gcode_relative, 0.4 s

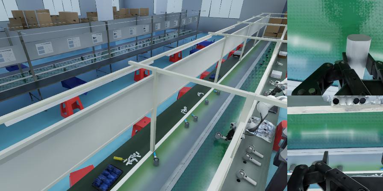R 345 -273 393, 45 1 -89, 2 100 2, 88. L 579 386 50, 39 9 -92, -24 97 -1, 35. Camera 415 2119 1449, 54 -68 -49, -78 -62 0

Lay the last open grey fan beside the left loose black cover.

T2 G91 G1 X0.0 Y0.0 Z0.0 A0.0 B0.0 C0.0 S0.0
